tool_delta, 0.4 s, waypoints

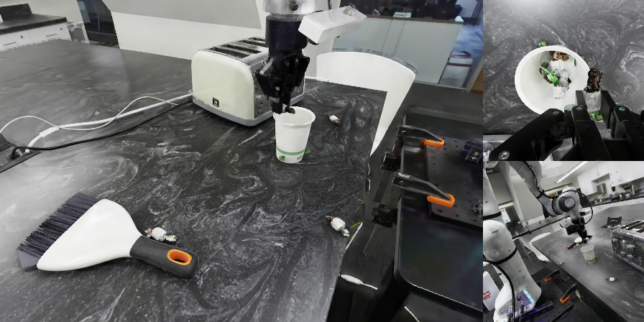R 80 242 522, 2 100 1, -71 2 -71, 21. Camera 385, 0 59 81, 100 0 0

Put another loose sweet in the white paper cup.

R511461527499499501480
